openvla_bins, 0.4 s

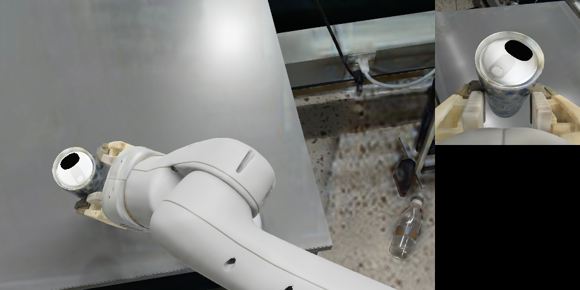R -151 45 880, -58 -4 81, 30 -94 17, 62. Camera 938, 0 -49 -87

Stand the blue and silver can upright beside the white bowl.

115 164 150 86 125 191 82
